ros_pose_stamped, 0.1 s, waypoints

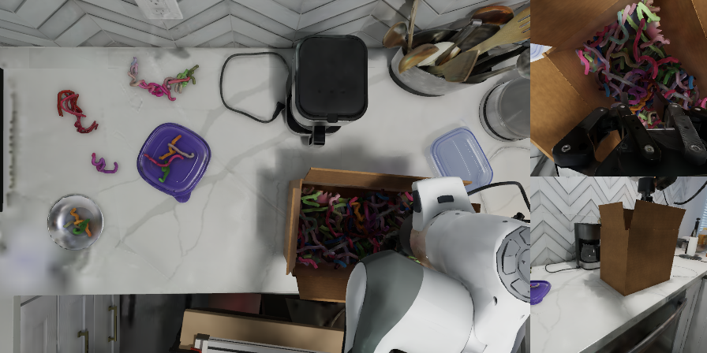R 510 -113 277, 1 -1 -100, -87 49 -2, 37. Camera 542 154 967, 3 -2 -100, 15 -99 3
pose: {position: {x: 0.5096, y: -0.1131, z: 0.2774}, orientation: {x: -0.503, y: 0.864, z: -0.007, w: 0.004}}
gripper: {position: 0.0371}

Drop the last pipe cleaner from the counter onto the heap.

pose: {position: {x: 0.5190, y: -0.0521, z: 0.3263}, orientation: {x: -0.493, y: 0.870, z: 0.000, w: 0.001}}
gripper: {position: 0.0500}
